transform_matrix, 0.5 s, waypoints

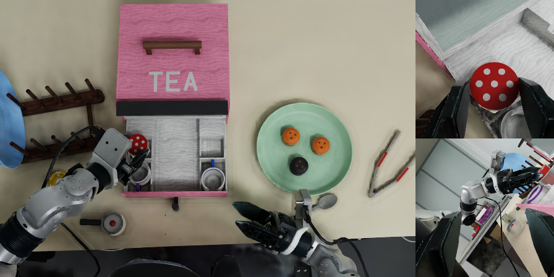R 188 -106 110, 35 89 28, 57 4 -82, 57. L 317 94 66, 64 -46 -62, -59 -81 0, 41. Camera 93 -53 930, 27 1 -96, 4 -100 0
right matrix: 0.743 0.572 0.348 0.188 -0.447 0.038 0.894 -0.106 0.498 -0.820 0.284 0.110; gripper: 0.057
left matrix: 0.503 -0.587 0.635 0.317 -0.362 -0.810 -0.462 0.094 0.785 0.002 -0.619 0.066; gripper: 0.041

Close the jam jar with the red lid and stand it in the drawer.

right matrix: 0.743 0.572 0.348 0.188 -0.447 0.038 0.894 -0.106 0.498 -0.819 0.284 0.110; gripper: 0.058
left matrix: 0.494 -0.588 0.640 0.318 -0.366 -0.809 -0.460 0.094 0.788 -0.007 -0.615 0.054; gripper: 0.000
